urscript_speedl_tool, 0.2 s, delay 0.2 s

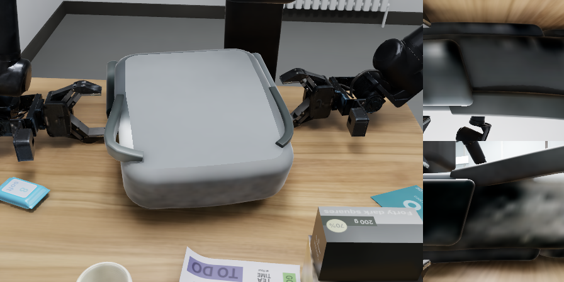R -205 537 816, 99 1 11, -1 100 0, 96. L 152 538 875, -99 0 -16, 0 -100 -1, 96. Camera 609, 1 60 80, 100 -2 0

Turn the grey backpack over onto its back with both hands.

speedl(in_tool([-0.001, 0.000, 0.024, -0.02, -0.10, 0.01]), a=5) # right
rq_move(26) # right
speedl(in_tool([0.001, 0.001, 0.024, 0.00, 0.00, 0.00]), a=5) # left
rq_move(26) # left
